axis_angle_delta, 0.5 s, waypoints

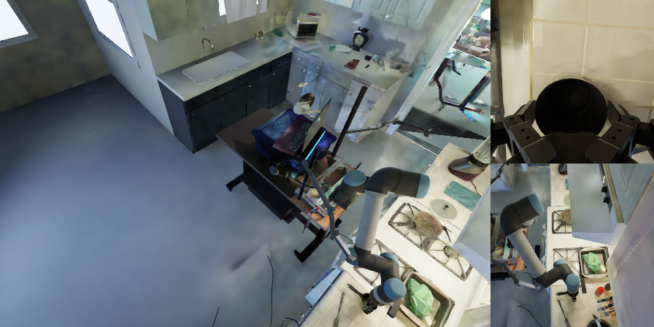R 445 -485 35, 0 0 -100, 7 -100 0, 85. Camera 203 -1107 1412, -48 43 -77, 67 75 0

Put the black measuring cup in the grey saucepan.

position: 0.0 0.1 0.3; rotation: 0.72 0.70 0.02 0.2; gripper: 3.2
